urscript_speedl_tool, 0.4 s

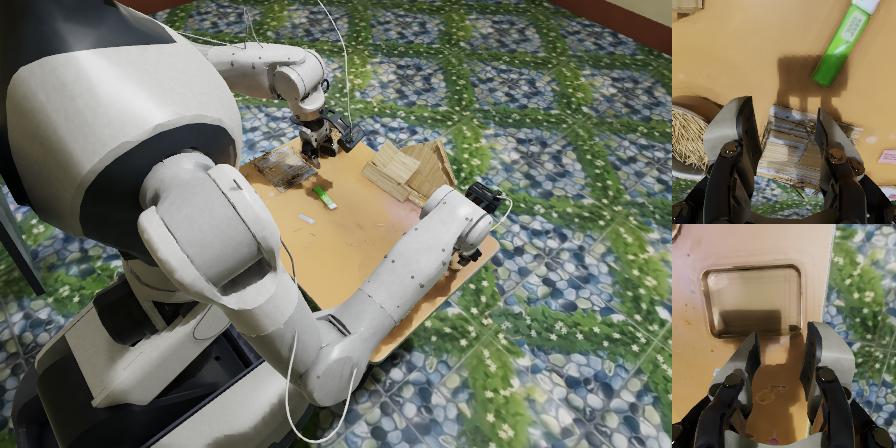R 271 780 552, 30 87 38, 72 6 -69, 32. L -33 778 825, 18 98 -6, -55 5 -83, 43. Camera 859, 0 78 62, 100 0 0

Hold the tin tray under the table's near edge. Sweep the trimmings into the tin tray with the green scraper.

speedl(in_tool([-0.006, 0.017, 0.035, 0.02, -0.13, 0.00]), a=5) # right
rq_move(191) # right
speedl(in_tool([-0.002, 0.041, 0.031, -0.13, -0.02, 0.43]), a=5) # left
rq_move(170) # left
